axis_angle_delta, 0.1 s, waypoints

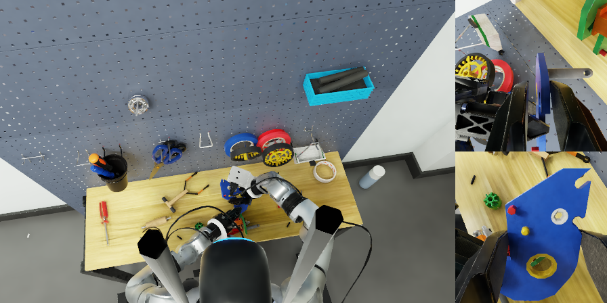R 331 -22 148, 11 65 -76, 94 -32 -13, 56. L 277 -32 135, 64 -68 -37, 5 52 -85, 17. Camera 6 17 1128, 43 -3 -90, -4 -100 1

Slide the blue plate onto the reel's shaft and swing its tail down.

right position: 0.0 0.2 0.4; rotation: 0.70 0.71 -0.13 0.7; gripper: 4.4
left position: 0.0 0.1 0.0; rotation: 0.98 -0.05 0.18 0.3; gripper: 1.8
